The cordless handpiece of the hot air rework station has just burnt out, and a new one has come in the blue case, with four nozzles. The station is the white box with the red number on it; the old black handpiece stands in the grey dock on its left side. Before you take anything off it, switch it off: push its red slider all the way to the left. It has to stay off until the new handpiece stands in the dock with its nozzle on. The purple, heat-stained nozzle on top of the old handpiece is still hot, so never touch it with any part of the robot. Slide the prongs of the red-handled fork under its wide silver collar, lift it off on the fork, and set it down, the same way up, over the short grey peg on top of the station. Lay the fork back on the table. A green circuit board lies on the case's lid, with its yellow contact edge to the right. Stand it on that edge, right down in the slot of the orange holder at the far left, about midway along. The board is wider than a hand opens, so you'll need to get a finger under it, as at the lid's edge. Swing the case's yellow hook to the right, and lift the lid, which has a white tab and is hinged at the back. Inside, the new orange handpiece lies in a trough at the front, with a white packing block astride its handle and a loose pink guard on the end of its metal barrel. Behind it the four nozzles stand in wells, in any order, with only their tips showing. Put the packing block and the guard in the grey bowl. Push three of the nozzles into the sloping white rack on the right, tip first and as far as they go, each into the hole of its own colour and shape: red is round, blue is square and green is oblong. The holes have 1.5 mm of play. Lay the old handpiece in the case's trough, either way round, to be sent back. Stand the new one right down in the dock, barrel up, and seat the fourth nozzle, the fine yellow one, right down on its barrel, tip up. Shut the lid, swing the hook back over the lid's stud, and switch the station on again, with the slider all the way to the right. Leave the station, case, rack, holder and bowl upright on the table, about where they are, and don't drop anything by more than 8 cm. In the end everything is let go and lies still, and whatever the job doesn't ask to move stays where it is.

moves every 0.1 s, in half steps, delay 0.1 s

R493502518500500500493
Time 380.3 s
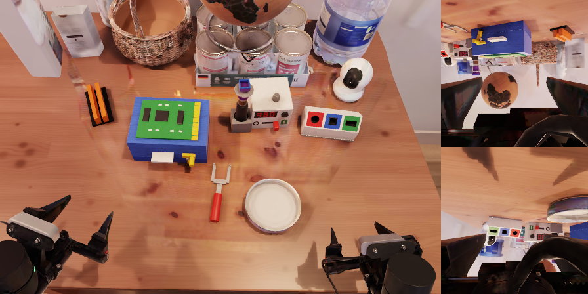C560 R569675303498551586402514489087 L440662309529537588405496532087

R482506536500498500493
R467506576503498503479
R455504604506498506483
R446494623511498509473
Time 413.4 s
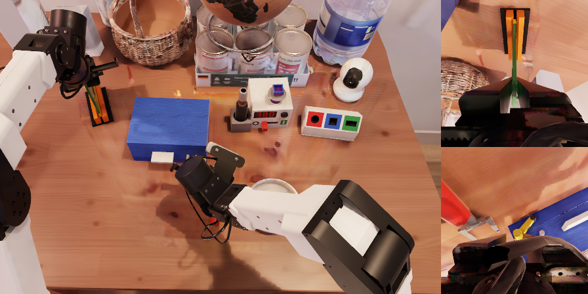C560 R492691343490567573408466519025 L423664386480586547407498464005

L500514500
L500516500
L500514500
L500514500
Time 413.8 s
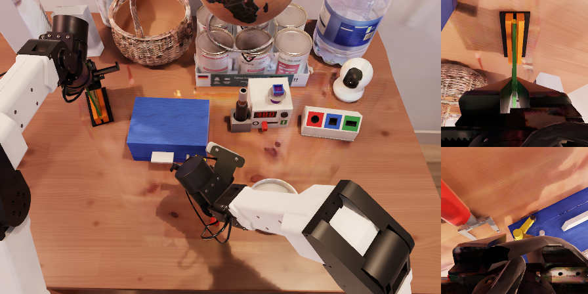C560 R492691343490567573408466519025 L423667386480586547407498464005

L501514501
L500510500
L500506500
L501504499
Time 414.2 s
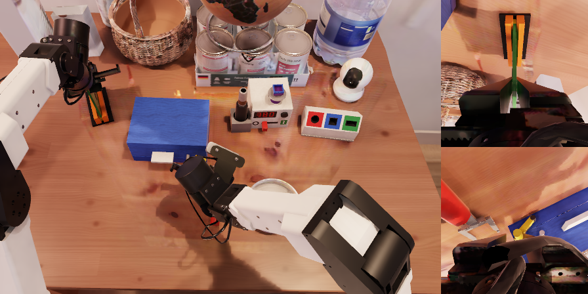C560 R492691343490567573408466519025 L423668386480586547407498464005

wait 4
L500500500
hold
hold
hold
R499492493 L500500500500500500527
R496484484 L500500500500500500527
R504464463499500499500 L505482487500500500518
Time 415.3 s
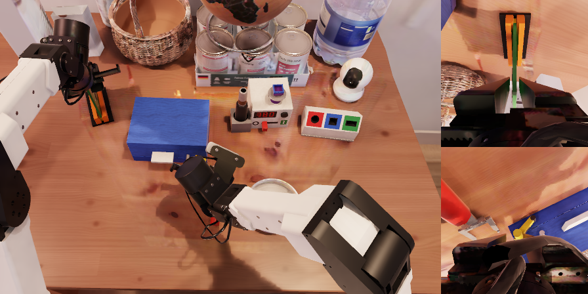C560 R493691342491568572407468519025 L423668386480585548407498464027

R511442451500498497500 L508464476
R538430464499490484514 L517448457501502501500
R554426481499480476514 L521444444504504502500
R577426493495468463517 L536468424515512505517
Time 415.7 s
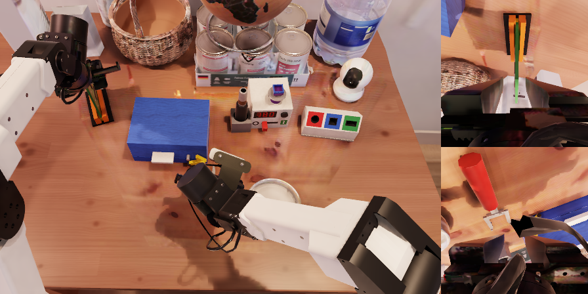C560 R501682334496573568403481514038 L427659379482584550406500466029

R588430496493460455511 L547494413528518506517
R566444500495468463506 L563508410541526508527
R538460502499476476500 L571506410552530508520
R507472504502486493500 L577508410555532508513
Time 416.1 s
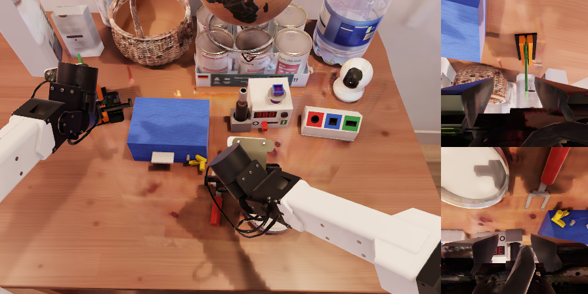C560 R516674333504578563400506498048 L437661361487574566402502479059

R491472511507494504500 L578510411555530508505
R484474512508498509500 L582528427546524508500
R483474514510498510500 L586544440538518505500
R483474514510500510500 L580564468524508502500
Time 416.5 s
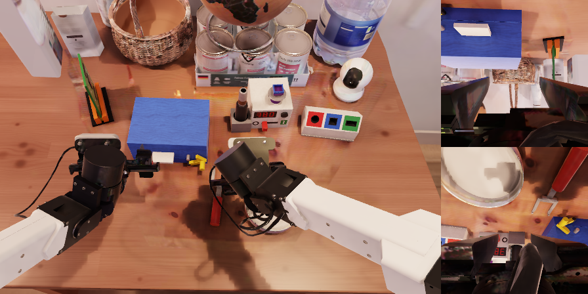C560 R518674332505579561401512493048 L454669343500552585400500500067

R483472514511500512500 L572572492516500499500
R486480511508500509500 L548554504510496496500
R490488507506500506500 L530530505509496495500
R494494503 L510508504506496497500
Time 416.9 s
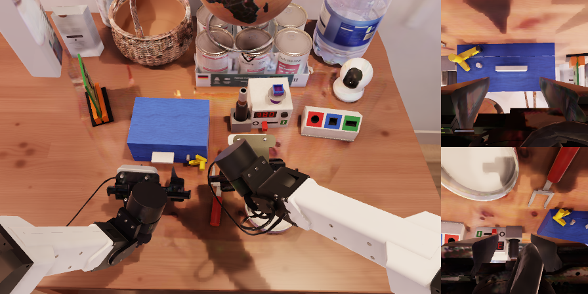C560 R517671334502577564401508493048 L467683340502546589400499503067

R496496501
L496496501
L496498498
L496498498
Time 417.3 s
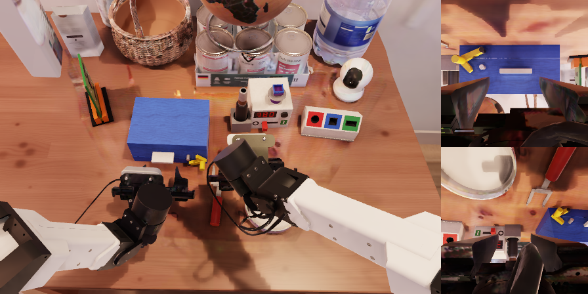C560 R516671334501576565401508493048 L468683340502545589400500503067

L496500498
hold
hold
hold
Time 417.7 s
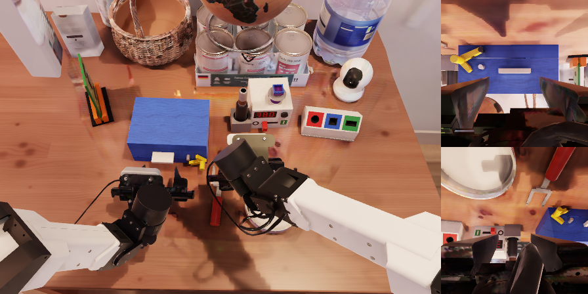C560 R516671334501576565401508493048 L468683340502544590400499502067

hold
L500508517
L502516534500498500500
L503518541
L506516538
L505510523500502500478
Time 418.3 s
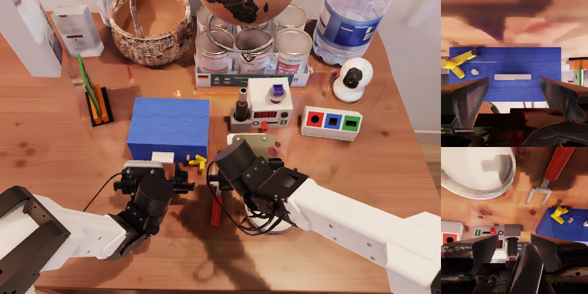C560 R516671334501576565401507493048 L467686346500544590400499500067

L505504509500502500478
L504502502500502500488
hold
hold
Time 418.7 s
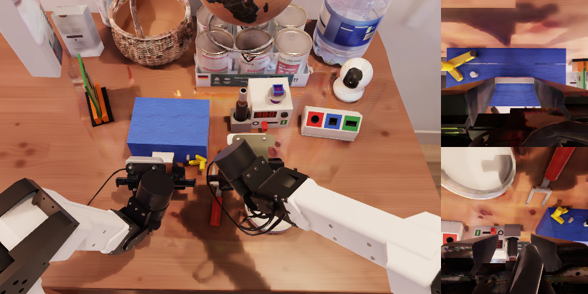C560 R516671334501576565401507493048 L468687348500544590400500500050

hold
L500482506497502500507
L501462510493502501500
L502432523489500503500
L501410533487500501500
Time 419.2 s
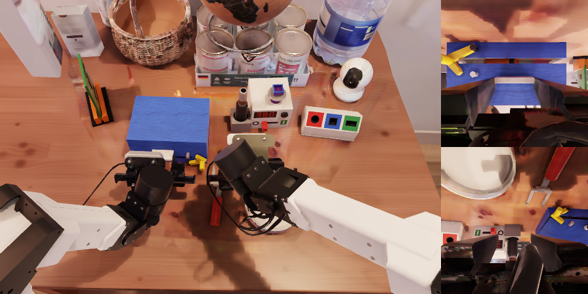C560 R516671334501576565401507493048 L468681349500549587400499501050

L502406545484500501500
L502416551482500501500
L501430559479500501500
L503436569479500501500
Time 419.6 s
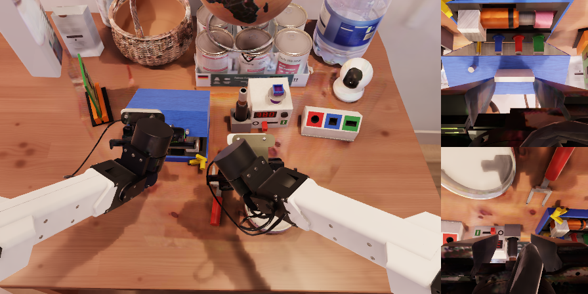C560 R516671334501576565401507493048 L468666359500556583400498501050

L502450581480500500500
L502462584480502500500
L504480588477502499500
L505494589477502499500
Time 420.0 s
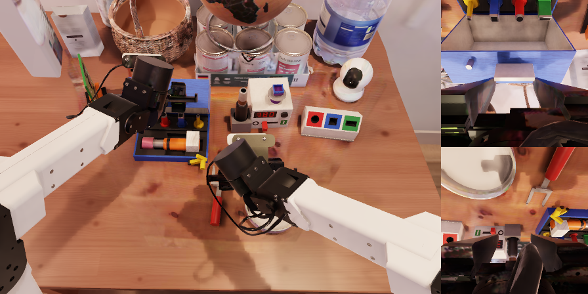C560 R516671334501576565401507493048 L469656376499566575400499500050

L505512586477502502500
L507526582476502501500
L506530558479502501500
L503530533483502500500
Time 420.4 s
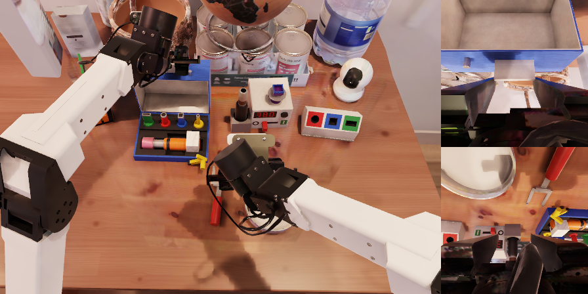C560 R516671334501576565401507493048 L469655395499573568400498500050

L503526509486502500517
L503522497492502500517
L502514493494500500510
L503504497
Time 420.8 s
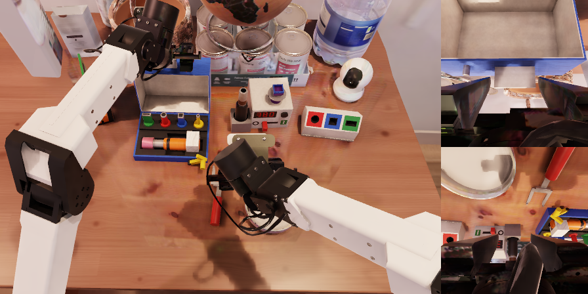C560 R516671334501576565401507493048 L470659398499577563400498501065

hold
L503504497
L502506496
L503504497
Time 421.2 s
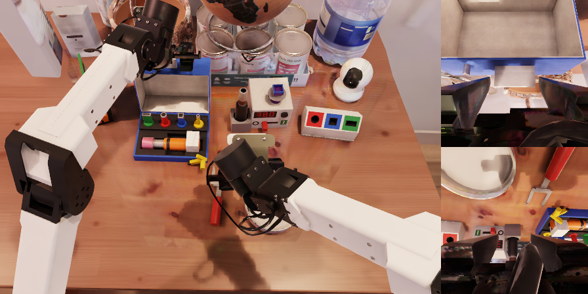C560 R516671334501576565401507493048 L470658398499577563400498501065

L501504499
hold
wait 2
L499484487
L501470475
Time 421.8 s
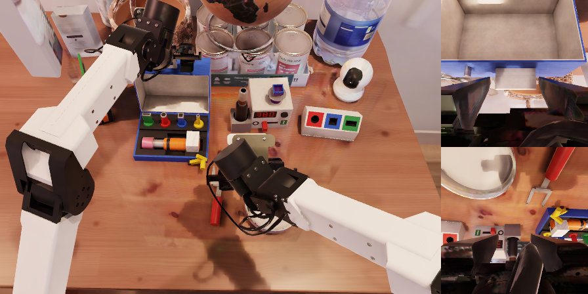C560 R516671334501576565401507493048 L470659398499578563400498501065

L494464464
L488466459506502500500
L466492447511504500493
L453508440518504499493
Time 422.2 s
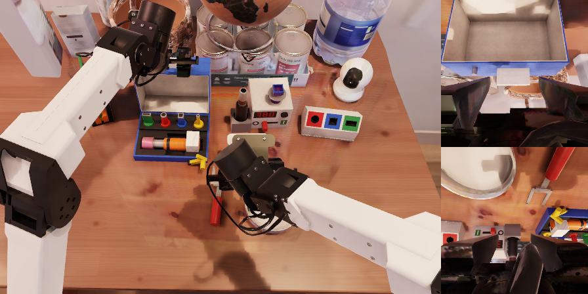C560 R516671334501576565401507493048 L467656387500578562400498502063

R483504511497502500500 L439516431524506496488
R464506520 L430518423530508496491
R433514537496506498500 L427518418533510497487
R410520550494508497500 L427516418533510497490
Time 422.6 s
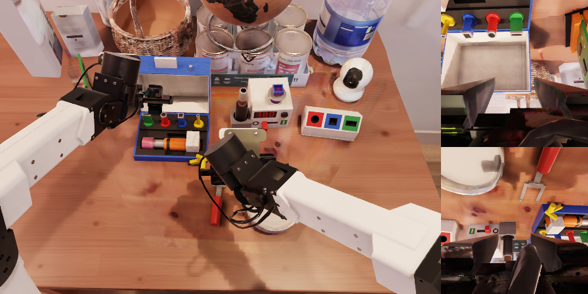C560 R510670338501576565400507494048 L455663372502571570400499505050

R404522553494510500500 L430516418533510497493
R413524550493510498500 L428516416531510498500
R441520534494508497500 L434514419530510499500
R466518519493506496500 L439512425528510498500
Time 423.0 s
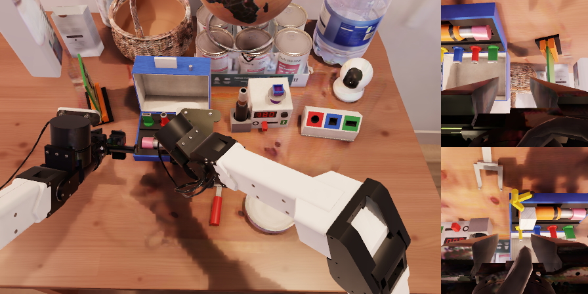C560 R490673349504578563400505499048 L438671350508558581400500509041

R490512507496504496500 L459504448524508499500
R501510499 L475496468517508500500
R504510496 L489488488513506502500
R504510496 L497490497507504502500
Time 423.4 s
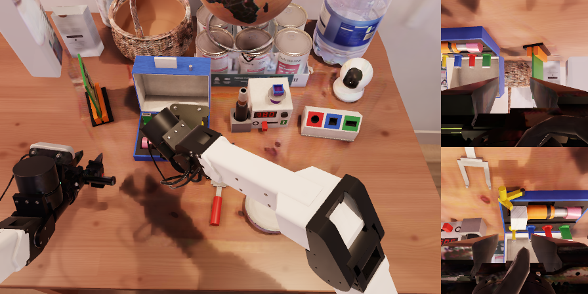C560 R488673350505578562400506501048 L431673342511551585401500513041

R503510497 L500490503
R504510499 L499490501
R503510497 L499490501
R501506499 L500490503
